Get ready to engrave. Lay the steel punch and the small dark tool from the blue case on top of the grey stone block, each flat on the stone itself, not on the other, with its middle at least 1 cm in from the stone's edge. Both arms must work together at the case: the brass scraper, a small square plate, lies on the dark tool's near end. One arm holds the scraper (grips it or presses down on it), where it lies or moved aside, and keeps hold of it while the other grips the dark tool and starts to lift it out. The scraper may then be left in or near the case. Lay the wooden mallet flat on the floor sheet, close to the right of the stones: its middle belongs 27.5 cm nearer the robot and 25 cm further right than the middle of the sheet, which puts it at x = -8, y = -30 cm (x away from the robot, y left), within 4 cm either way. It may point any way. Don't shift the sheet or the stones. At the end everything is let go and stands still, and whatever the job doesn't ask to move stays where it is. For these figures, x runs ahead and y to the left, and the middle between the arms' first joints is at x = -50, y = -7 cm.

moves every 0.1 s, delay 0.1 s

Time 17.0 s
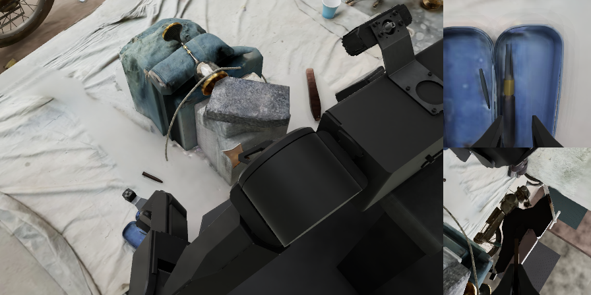C560 R509691356407534517462417460003e590693410 L454777351485598512556498583024e466687284

L501506493
L501506493
L501506493
L501505495
L501503497
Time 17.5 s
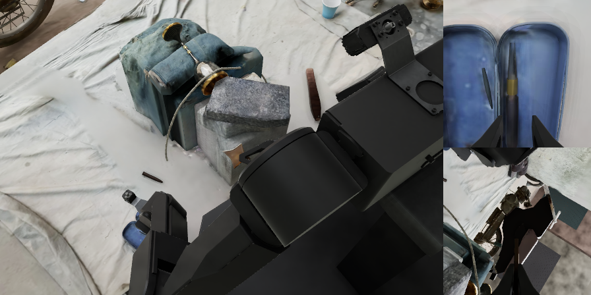C560 R509691356407534517462417460003e591693410 L454777350485598511556499583024e466687284

L501502499
L501501499
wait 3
Le489492505
Le479484512
L492496500500502502500e472477517
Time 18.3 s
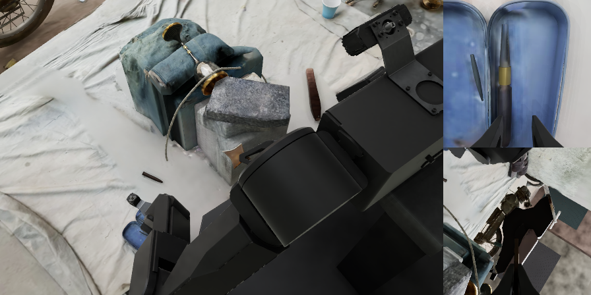C560 R509692356407534517462417460003e591693410 L459780349489599510556498583024e465686286

L484491503e469473519
L492495500e472474523
L501500498e475476527
L498499496
L491496495
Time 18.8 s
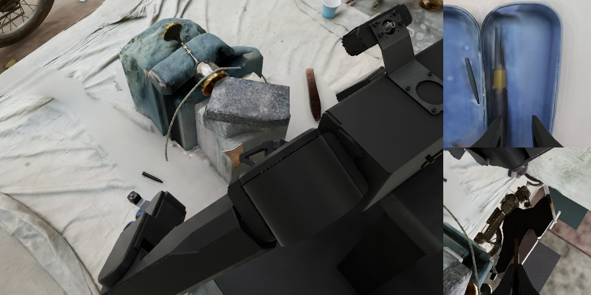C560 R509692356407534517462417460003e591693410 L457780350488599511557497582024e456678294

L495499495
hold
hold
L503501497
L502501496
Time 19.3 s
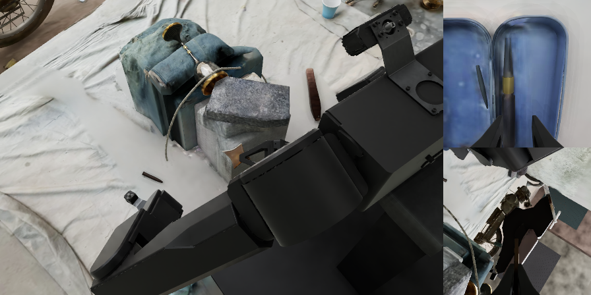C560 R509692356407534517462417460003e591693410 L455779350486598511557498582024e453675296

L501500498
hold
hold
hold
L501503499
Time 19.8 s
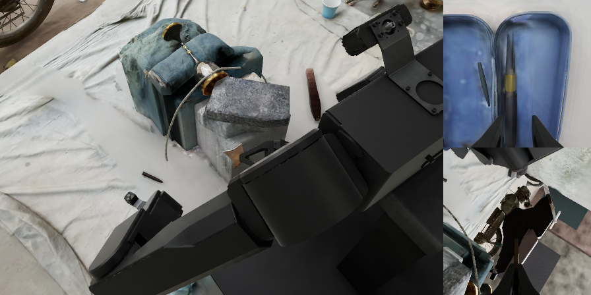C560 R509692356407534517462417460003e591693410 L455779349487598511556498583024e453675296

L502506500500501500500
L501508499
L501509498
L498510497
L500511498
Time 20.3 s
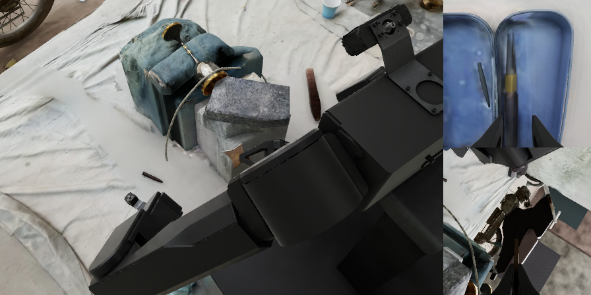C560 R509692356407534517462417460003e591693410 L455780349487598512557498582024e453675296

L501511499
L501511499
L500511498
L500511499
L500511498
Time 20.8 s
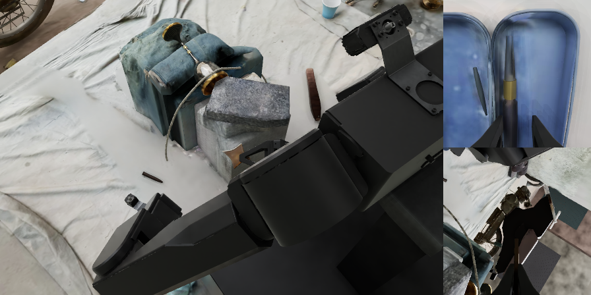C560 R509692356407534517462417460003e591693410 L455782350487598512557498582024e454676298

L500512498
L500511498
L501509497
L501507497
L501506498
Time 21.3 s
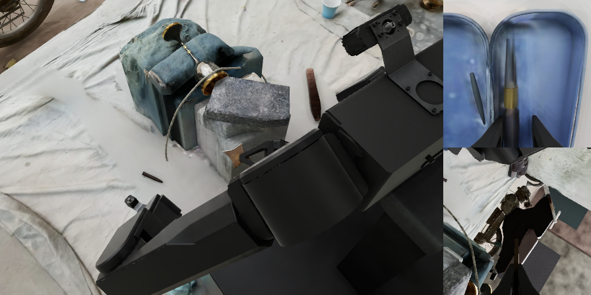C560 R509692356407534517462417460003e591693410 L454784350487598512557498582024e455677299

L502506498
L500500500500500500500
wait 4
L500500499
L500500499500500500476
L501500499500500500476
L502500500500500500489
L502501499500500500489
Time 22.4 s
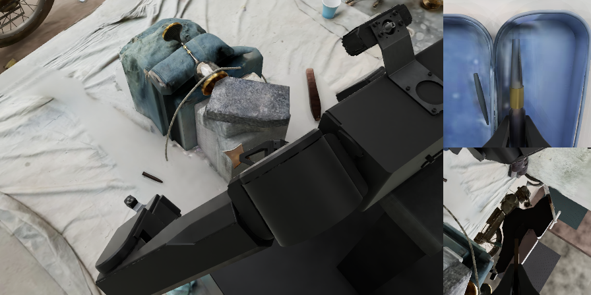C560 R509692356407534517462417460003e591693410 L454784350486598511557498582012e454677298

L502501500500500499489
L501494499
L501487500
L504471504501501500490
L500458504
L500441514505508501490
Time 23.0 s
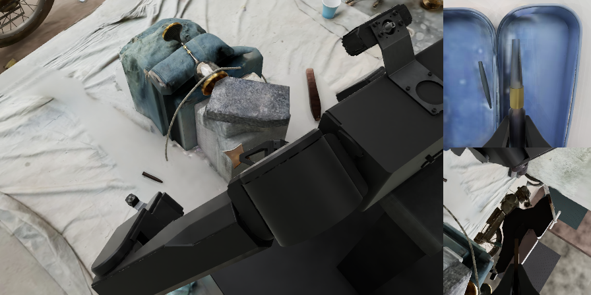C560 R509692356407534517462417460003e591693410 L455779348486599509557501582012e452674296

L502430524509515503490
L503423527510518504490
L509425522508517503490
L510425522508517504490
L510424523508517504490
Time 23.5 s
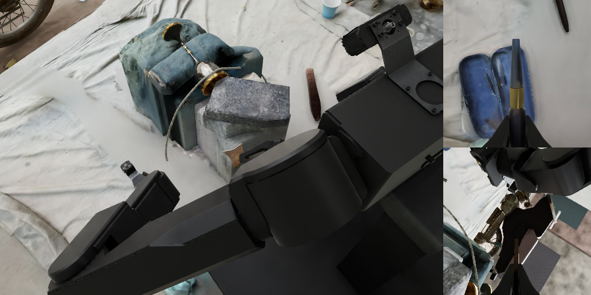C560 R509692356407534517462417460003e591693410 L454747356483596523574497567012e442657290

L515427523507517503490
L518430525507517504490
L528435529506518502490
L533438530505518501490
L538442535505518501490
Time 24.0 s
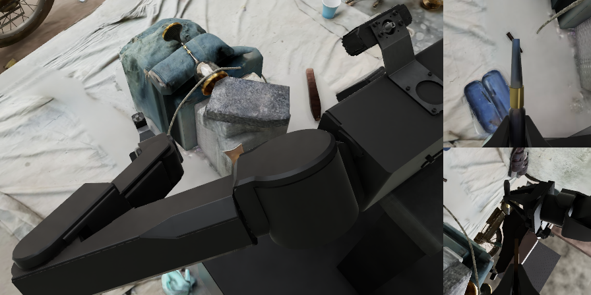C560 R509692356407534517462417460003e591693410 L461714368485592535590498543013e436641293

L543446538505519501490
L552456543504519500490
L551464542501517500490
L555478544498515500490
L556484547497513501490
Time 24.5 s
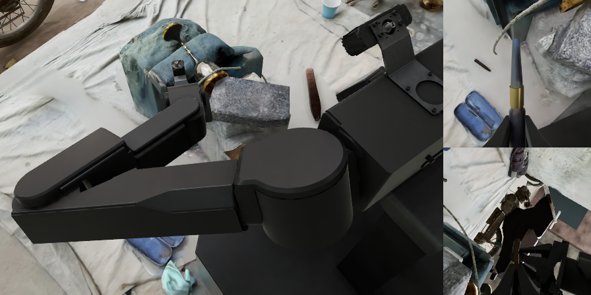C560 R509692356407534517462417460003e591693410 L482693385495592539599499517013e436635315

L557494547496512500490
L549498548496510501490
L536511536496505501490
L525519529
L515525516
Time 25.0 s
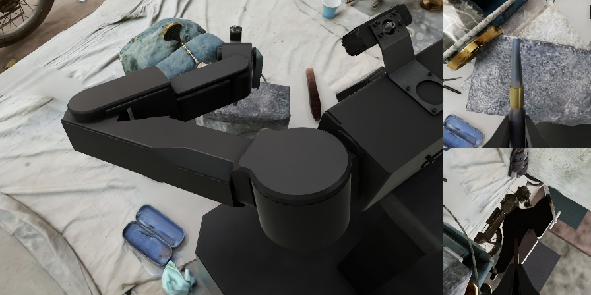C560 R509692356407534517462417460003e591693410 L509692405502594535600499498013e448636349

L510527509
L508523502
L505515502
L501508501
L501506500
